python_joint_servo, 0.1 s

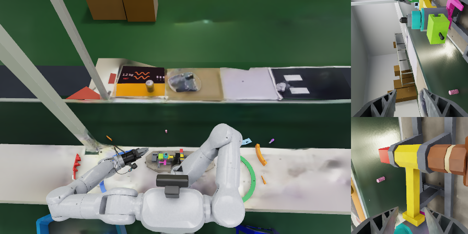R joints 8 -82 -47 -128 -77 -29 72, 322 18 125, 67 18 -72, -74 12 -66, 26. L joints 86 -14 -42 -97 54 -22 40, 373 184 158, 53 -83 -14, 1 17 -99, 28. Camera -124 -32 1317, 53 4 -85, 3 -100 -2
right.servo_j([0.131, -1.437, -0.820, -2.233, -1.341, -0.501, 1.254])
right.gripper.move(0.026)
left.servo_j([1.507, -0.253, -0.730, -1.690, 0.941, -0.388, 0.694])
left.gripper.move(0.028)

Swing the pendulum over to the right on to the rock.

right.servo_j([0.127, -1.443, -0.825, -2.218, -1.348, -0.498, 1.242])
right.gripper.move(0.025)
left.servo_j([1.507, -0.253, -0.731, -1.691, 0.939, -0.387, 0.693])
left.gripper.move(0.027)
